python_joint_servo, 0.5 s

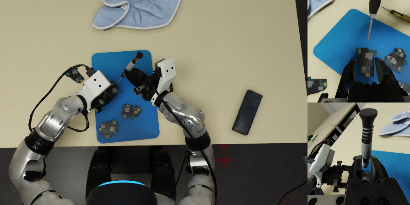R joints -46 -21 3 -9 72 55 -13, 370 -3 154, 68 67 -28, 51 -71 -48, 14. L joints -50 49 -28 -9 -44 58 -21, 338 58 55, 45 -60 -66, -79 -62 2, 35. Camera 154 -1 855, 18 -9 -98, -2 -100 9
right.servo_j([-0.803, -0.360, 0.055, -0.164, 1.251, 0.953, -0.234])
right.gripper.move(0.014)
left.servo_j([-0.881, 0.858, -0.488, -0.161, -0.776, 1.004, -0.371])
left.gripper.move(0.035)

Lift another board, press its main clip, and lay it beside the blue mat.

right.servo_j([-0.803, -0.359, 0.055, -0.165, 1.251, 0.953, -0.234])
right.gripper.move(0.000)
left.servo_j([-0.984, 0.861, -0.533, -0.080, -0.748, 0.980, -0.473])
left.gripper.move(0.019)
